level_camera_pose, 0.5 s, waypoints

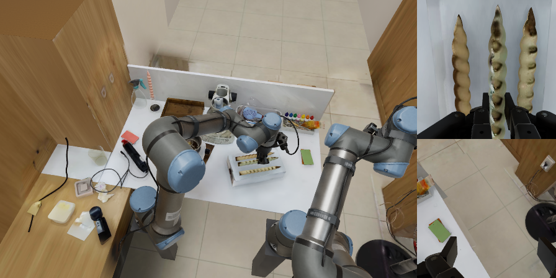R 642 850 567, 32 88 35, 73 0 -68, 88. L 249 1160 673, -1 100 0, 19 0 -98, 18. Camera 1265, 0 82 57, 100 0 0
R661712392532588535573500432088 L562790418499600500519500402018

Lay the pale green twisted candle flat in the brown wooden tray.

L531769450503600503506503400000
